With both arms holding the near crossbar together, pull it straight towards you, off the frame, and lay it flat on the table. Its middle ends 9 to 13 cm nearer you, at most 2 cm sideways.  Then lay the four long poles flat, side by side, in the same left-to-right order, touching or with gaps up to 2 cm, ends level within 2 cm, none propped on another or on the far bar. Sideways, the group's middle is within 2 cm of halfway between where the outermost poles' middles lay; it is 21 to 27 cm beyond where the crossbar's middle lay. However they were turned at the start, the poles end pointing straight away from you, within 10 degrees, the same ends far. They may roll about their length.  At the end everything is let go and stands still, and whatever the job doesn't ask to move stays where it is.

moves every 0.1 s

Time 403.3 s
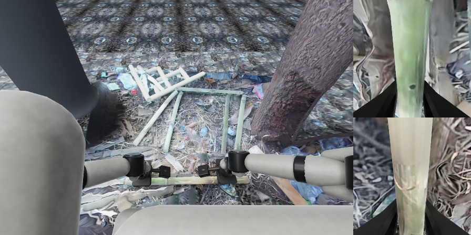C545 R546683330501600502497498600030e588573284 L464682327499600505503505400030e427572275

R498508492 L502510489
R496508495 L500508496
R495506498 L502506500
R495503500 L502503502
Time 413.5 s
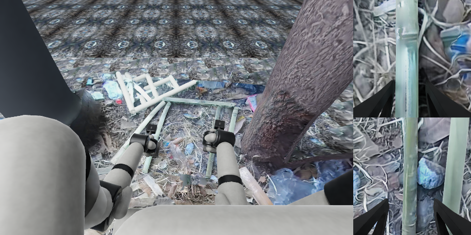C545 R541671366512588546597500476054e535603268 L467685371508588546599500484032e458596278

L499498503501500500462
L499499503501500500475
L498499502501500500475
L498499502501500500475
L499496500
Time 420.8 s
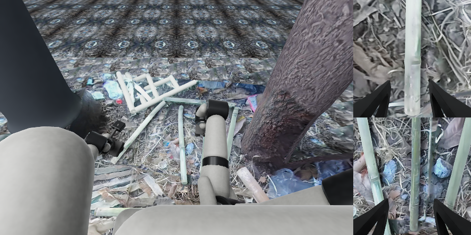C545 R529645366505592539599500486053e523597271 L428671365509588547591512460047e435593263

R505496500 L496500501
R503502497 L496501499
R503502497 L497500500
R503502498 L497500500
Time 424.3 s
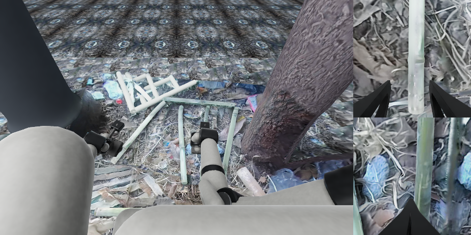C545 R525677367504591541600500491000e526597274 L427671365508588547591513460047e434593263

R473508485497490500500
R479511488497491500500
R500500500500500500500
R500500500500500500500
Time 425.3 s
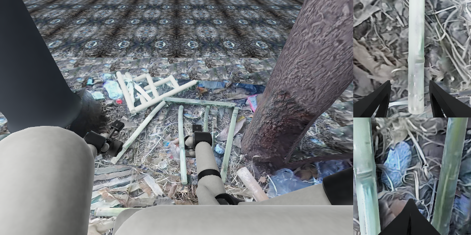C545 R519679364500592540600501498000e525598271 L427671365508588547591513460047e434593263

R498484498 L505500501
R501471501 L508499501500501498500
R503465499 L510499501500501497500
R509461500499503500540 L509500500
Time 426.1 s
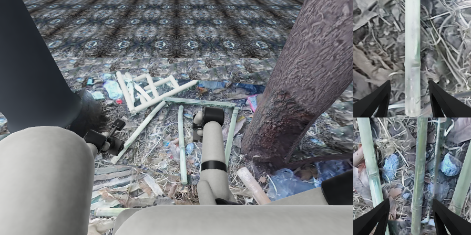C545 R527651365504593537599500489052e523598270 L429670365511587548590511459047e434593263

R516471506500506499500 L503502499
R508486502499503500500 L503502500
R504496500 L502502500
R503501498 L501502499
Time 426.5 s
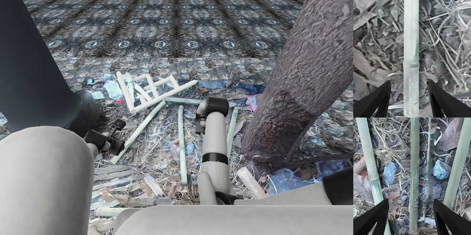C545 R529644367505592538599500486053e523596273 L430670366511587548591511459047e435593263

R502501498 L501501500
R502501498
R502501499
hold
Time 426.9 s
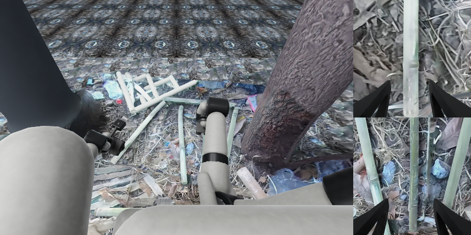C545 R530645367505593538599500486053e523596273 L430670365511587547591511459047e435593263

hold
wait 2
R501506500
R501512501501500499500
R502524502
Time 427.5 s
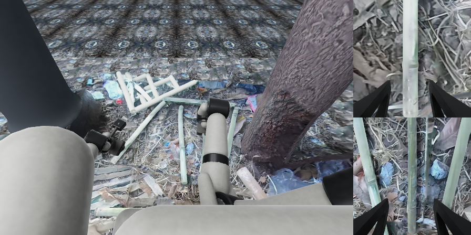C545 R531647367506592538599499485053e523596272 L430670365511587547591511459047e435593263

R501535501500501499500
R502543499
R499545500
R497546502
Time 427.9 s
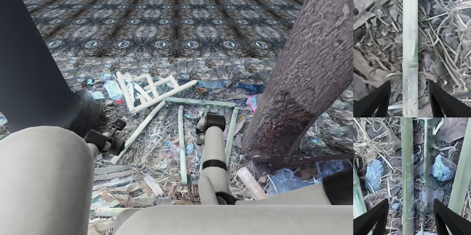C545 R533665366508593537599498484053e524597273 L430670365511587547591511459047e435593263

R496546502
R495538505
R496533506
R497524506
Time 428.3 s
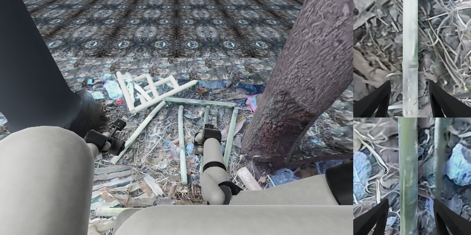C545 R532682365507593536599499484053e526595277 L430670365511587547591511459047e435593263

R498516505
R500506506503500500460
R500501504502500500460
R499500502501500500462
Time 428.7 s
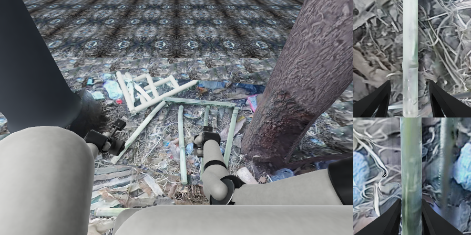C545 R531684366507593537599499484024e528594280 L430670365511587547591511459047e435593263

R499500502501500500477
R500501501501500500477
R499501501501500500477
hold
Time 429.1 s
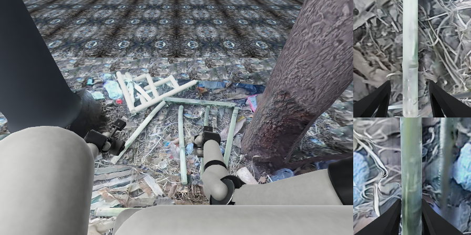C545 R531684366507592538599499484024e528594280 L430670365511587547591511459047e435593263

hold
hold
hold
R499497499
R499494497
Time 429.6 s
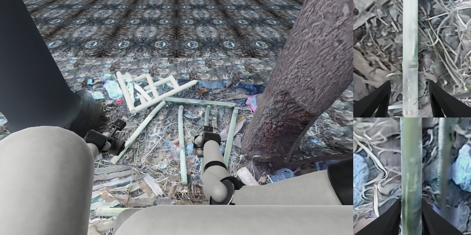C545 R532684366508592538599499484024e527595278 L430670365511587547591511459047e435593263

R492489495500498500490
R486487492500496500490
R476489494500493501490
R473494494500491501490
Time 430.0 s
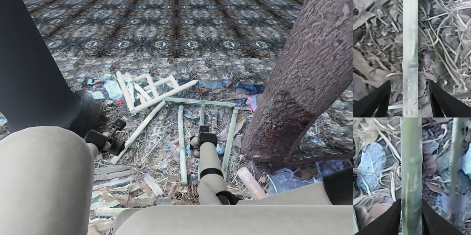C545 R525680363505592539600499490024e525598272 L430670365511587547591511459047e435593263

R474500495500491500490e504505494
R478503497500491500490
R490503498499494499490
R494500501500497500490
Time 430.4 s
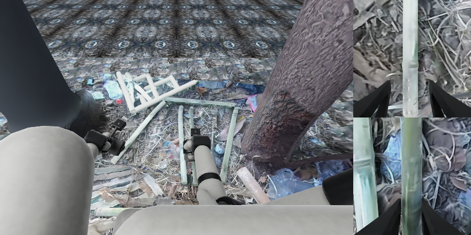C545 R518682361501592538600499500024e526599271 L430670365511587547591511459047e435593263

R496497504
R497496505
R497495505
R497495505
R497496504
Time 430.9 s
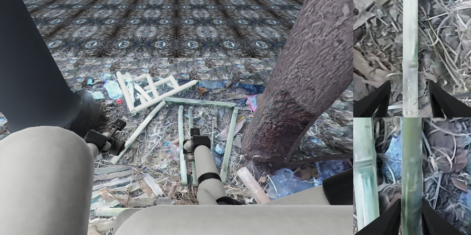C545 R518682361501592539600499501024e526599271 L430670365511587547591511459047e435593263

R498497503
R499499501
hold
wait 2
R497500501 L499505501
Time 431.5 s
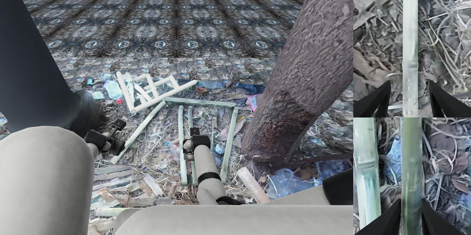C545 R517681361500592539600499501024e526599271 L430670365511587547591510459047e435593264

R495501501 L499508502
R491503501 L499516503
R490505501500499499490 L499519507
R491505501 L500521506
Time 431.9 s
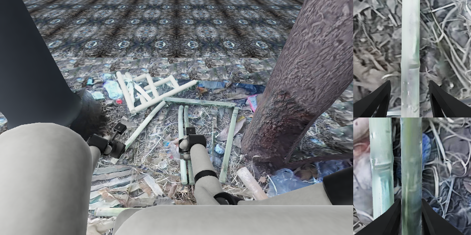C545 R512682362499592539600500503024e525597273 L429678366511588546591510459047e438593267

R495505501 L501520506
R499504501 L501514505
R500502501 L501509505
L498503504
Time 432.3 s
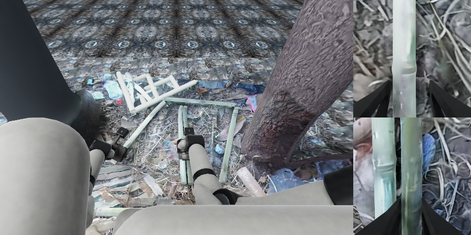C545 R511682362499592539600499503024e525596274 L430684366512588546591509459047e442593271

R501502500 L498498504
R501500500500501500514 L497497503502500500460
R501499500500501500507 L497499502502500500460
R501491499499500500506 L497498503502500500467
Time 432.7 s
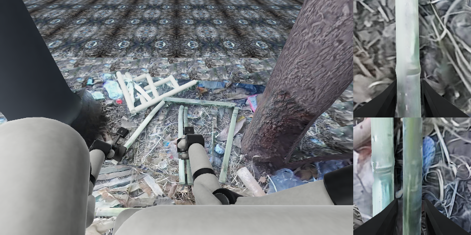C545 R512681363499592540600500502031e524596274 L430684366512588546591509459030e442593272

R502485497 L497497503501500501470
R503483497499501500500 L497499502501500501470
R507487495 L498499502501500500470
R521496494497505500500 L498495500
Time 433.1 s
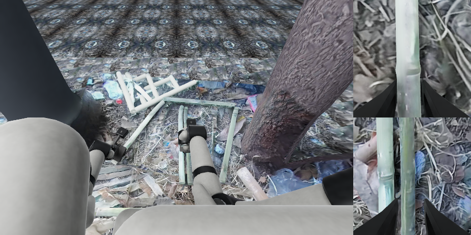C545 R514671366501591541600499500031e524597272 L430684366512587547591510459030e441593271

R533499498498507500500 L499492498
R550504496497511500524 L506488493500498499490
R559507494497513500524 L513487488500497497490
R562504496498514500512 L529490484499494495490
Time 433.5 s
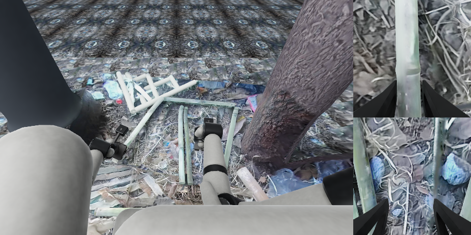C545 R533671366507592539599499484053e526598272 L433678364512586549592508462030e440596264

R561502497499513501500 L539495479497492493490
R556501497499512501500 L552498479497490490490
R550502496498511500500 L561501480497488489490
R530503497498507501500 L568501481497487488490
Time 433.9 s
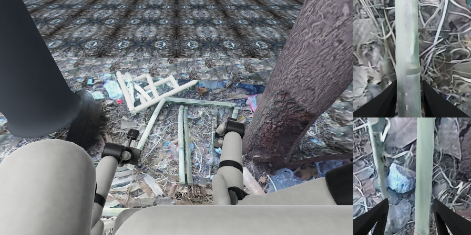C545 R556670367514592537595498468054e530598275 L453677356515587547597496477030e448603255

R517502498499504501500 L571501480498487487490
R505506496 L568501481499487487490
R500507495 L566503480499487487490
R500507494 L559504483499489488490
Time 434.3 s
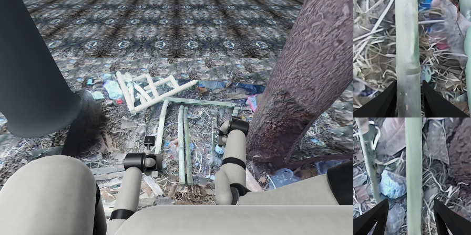C545 R558669368515592537594498466054e531597277 L478678348519585549598480496030e466610247

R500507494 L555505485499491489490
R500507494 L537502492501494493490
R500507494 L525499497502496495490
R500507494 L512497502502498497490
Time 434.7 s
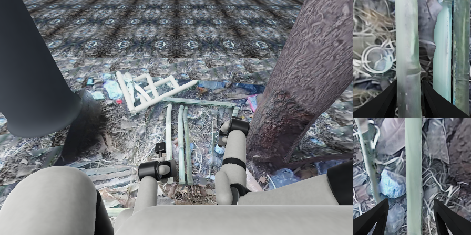C545 R558669367515592537594499466054e531597277 L490681343522584550596472504030e476611243

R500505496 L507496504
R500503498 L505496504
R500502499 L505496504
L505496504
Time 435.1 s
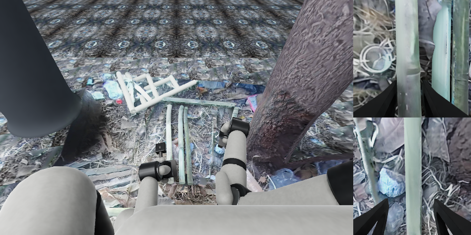C545 R558670367514592536594499466054e531597277 L490681343522584550596472505030e476611243

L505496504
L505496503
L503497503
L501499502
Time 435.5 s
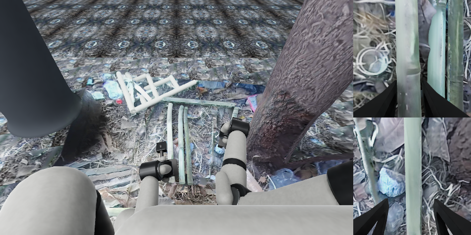C545 R558670367514592536594499466054e531597277 L491680344523583551596471504030e477611243

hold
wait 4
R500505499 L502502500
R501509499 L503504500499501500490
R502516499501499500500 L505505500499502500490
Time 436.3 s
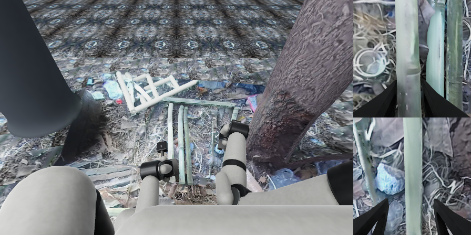C545 R558673365513593535594499466054e532597277 L492680345523583550596471504030e477611243

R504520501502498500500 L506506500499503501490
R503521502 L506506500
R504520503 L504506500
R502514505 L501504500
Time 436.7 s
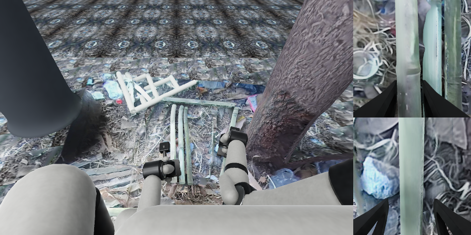C545 R558683364512593535595500468054e535598278 L494682345524584549596471502030e477611245

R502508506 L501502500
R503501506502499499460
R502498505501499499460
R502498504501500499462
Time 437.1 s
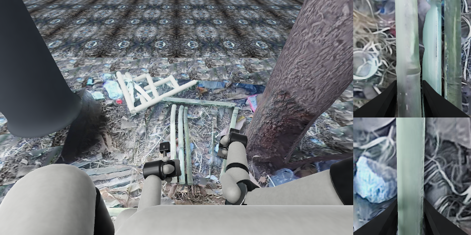C545 R559685364512593535595500468028e536597279 L494682345524584549596471502030e477611245

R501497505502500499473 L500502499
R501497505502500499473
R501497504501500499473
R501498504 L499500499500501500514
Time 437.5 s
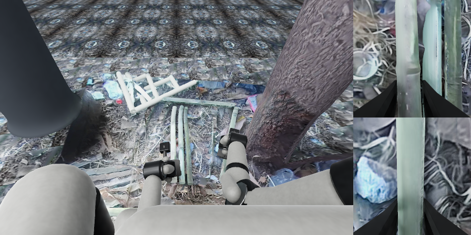C545 R559685364512593535595500468028e536597279 L495682345524583549596471502030e477611245

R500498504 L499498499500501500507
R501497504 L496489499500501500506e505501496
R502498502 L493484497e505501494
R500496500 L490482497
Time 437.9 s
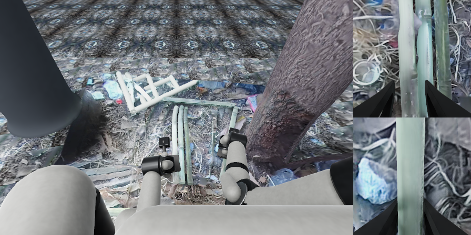C545 R559685364512593536595500468028e536597279 L494675347525582551596471499036e477611244

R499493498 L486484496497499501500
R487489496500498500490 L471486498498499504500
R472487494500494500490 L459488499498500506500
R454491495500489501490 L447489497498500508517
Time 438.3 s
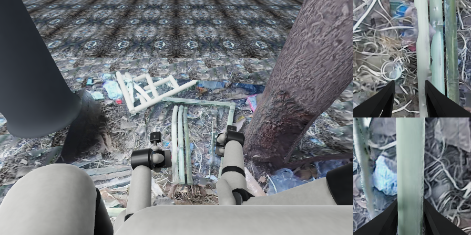C545 R553679364512592538596499473028e533599274 L482667348521584551597476500040e473611244

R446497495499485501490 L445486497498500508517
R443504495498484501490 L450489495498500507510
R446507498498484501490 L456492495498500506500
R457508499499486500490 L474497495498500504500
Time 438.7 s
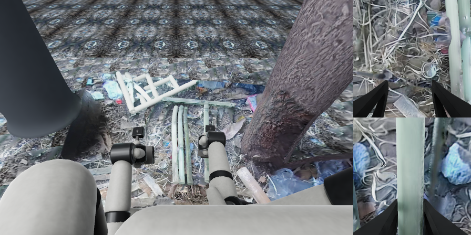C545 R531680363502592538600500495028e530600271 L464662348513585551599485501052e465610245

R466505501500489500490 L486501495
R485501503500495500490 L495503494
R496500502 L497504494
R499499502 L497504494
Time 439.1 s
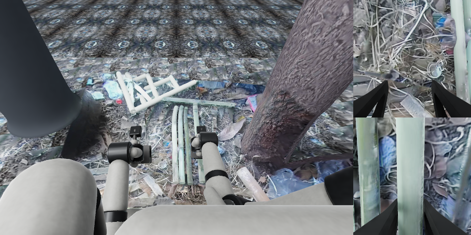C545 R525681363499593538600500502028e530599272 L462661348512585551599486501052e463610245

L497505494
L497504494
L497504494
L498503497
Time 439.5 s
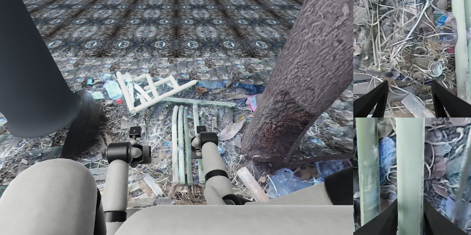C545 R525681363499592538600500502028e530599272 L462661348512586550599486501052e463610245

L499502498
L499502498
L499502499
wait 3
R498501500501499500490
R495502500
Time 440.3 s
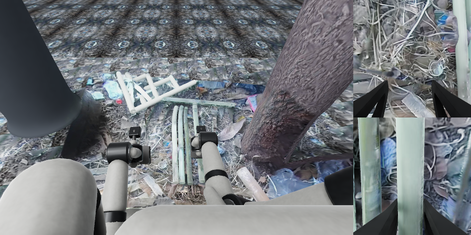C545 R524681364499592539600500502028e530599272 L462661347512586550599486501052e463610245

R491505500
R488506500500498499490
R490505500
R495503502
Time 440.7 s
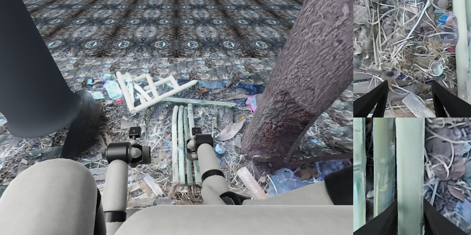C545 R519683363498592538600500505028e529598273 L462661347512586550599486501052e463610245

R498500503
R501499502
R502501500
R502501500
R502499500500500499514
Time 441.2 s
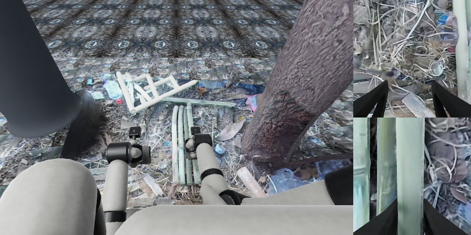C545 R519683364498592539600500505028e528598274 L462661347512586550599486501052e463610245

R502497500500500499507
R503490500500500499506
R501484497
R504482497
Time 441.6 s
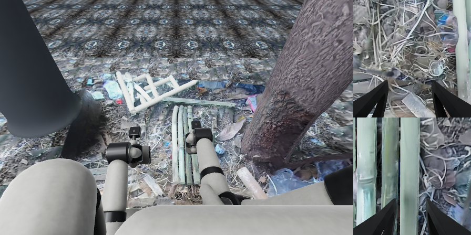C545 R519675367498591542600499505035e528598273 L462661347512586550599486501052e463610245

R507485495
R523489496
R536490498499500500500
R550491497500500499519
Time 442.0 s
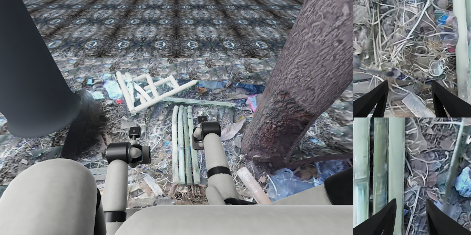C545 R528668368498591542600500506039e532601271 L462661347512586550599486501052e463610245

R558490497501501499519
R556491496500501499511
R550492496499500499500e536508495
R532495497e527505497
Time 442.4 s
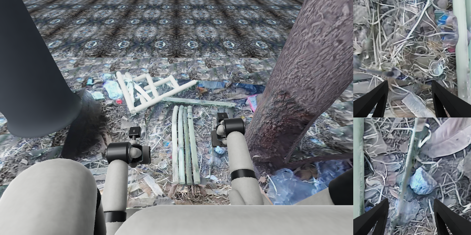C545 R548663369499590544600498505054e544604269 L462661347512586550599486501052e463610245

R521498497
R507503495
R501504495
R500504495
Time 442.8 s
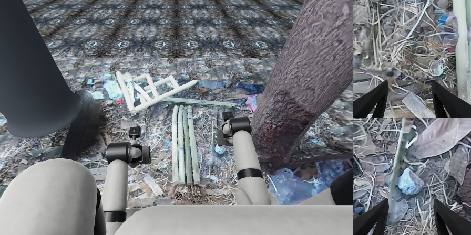C545 R552662369500590544600498505054e547604269 L462661347512586550599486501052e463610245

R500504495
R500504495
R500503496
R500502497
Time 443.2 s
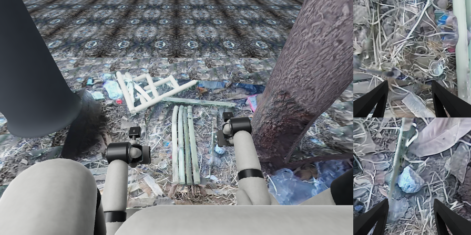C545 R552662368499590543600498505054e547604269 L462661347512586550599486501052e463610245

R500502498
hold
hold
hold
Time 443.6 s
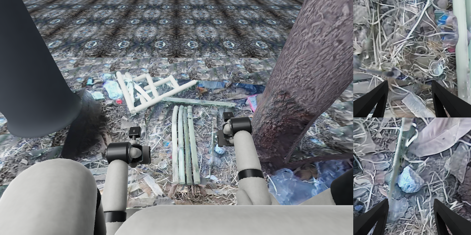C545 R552662368499590543600498505054e547604269 L462661347512586550599486501052e463610245

hold
hold
hold
hold
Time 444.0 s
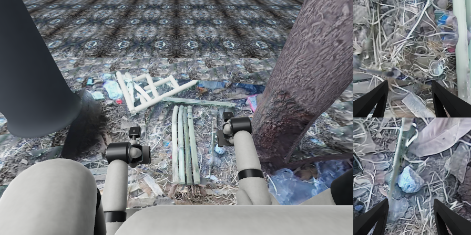C545 R552662368499590543600499505054e547604269 L462661347512586550599486501052e463610245

hold
hold
hold
hold
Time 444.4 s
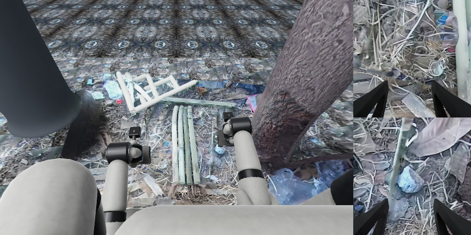C545 R552662368499590543600499505054e547604269 L462661347512586550599486501052e463610245

done
